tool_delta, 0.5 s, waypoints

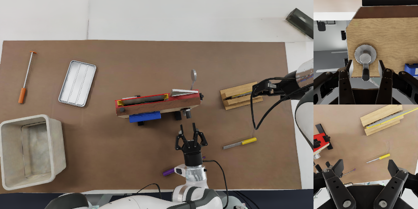R 376 527 99, 3 100 -5, 99 -4 -13, 88. L 152 718 4, -14 0 99, -99 -2 -14, 52. Camera 885, 2 99 13, 100 -3 0

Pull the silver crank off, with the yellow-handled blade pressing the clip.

R500500500500500500501 L497499552500501500501
